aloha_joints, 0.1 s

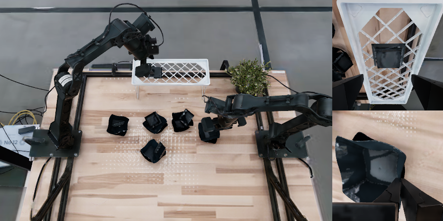R joints -16 78 43 -45 -4 61, 58 -220 60, -1 14 -99, 22 -97 -14, 1. L joints 43 121 123 -72 16 40, 289 73 210, 2 -43 -90, 100 1 1, 73. Camera -303 10 1049, 41 0 -91, 0 -100 0
[0.747, 2.107, 2.145, -1.260, 0.273, 0.693, 0.91, -0.279, 1.357, 0.754, -0.777, -0.066, 1.071, 0.01]

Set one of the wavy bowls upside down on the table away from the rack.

[0.675, 2.003, 1.980, -1.104, 0.249, 0.623, 1.00, -0.276, 1.321, 0.817, -0.855, -0.065, 1.031, 0.00]
